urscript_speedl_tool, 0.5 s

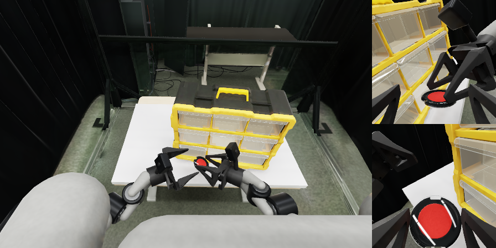R 64 541 340, -84 16 52, 55 23 80, 58. L 14 503 320, 92 -1 40, 39 26 -88, 78. Camera 704, 0 72 70, 100 0 0

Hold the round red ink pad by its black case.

speedl(in_tool([0.034, -0.013, -0.008, 0.17, 0.11, 0.00]), a=5) # right
rq_move(111) # right
speedl(in_tool([0.000, 0.001, 0.000, 0.01, 0.01, 0.00]), a=5) # left
rq_move(33) # left
